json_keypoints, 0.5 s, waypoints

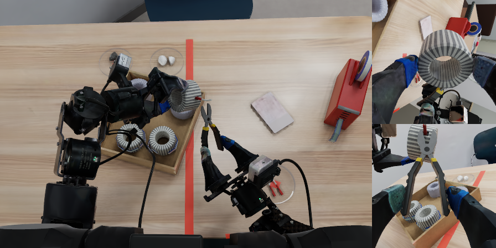R 255 -42 157, 81 56 17, 58 -72 -38, 47. L 340 32 209, 43 -74 -52, 16 -51 85, 62. Camera -1 -11 865, 39 3 -92, 2 -100 -3
{"right": {"points": [157.7, -109.2, 137.0, 235.6, -17.6, 169.7, 274.4, -66.1, 144.5]}, "left": {"points": [288.1, 120.5, 271.9, 346.3, 11.4, 243.7, 332.8, 52.8, 174.5]}}

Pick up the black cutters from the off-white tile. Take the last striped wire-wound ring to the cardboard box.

{"right": {"points": [163.0, -108.9, 142.2, 242.3, -19.8, 176.4, 278.8, -65.8, 153.3]}, "left": {"points": [289.8, 120.6, 274.3, 346.6, 15.1, 240.7, 336.6, 48.5, 184.3]}}
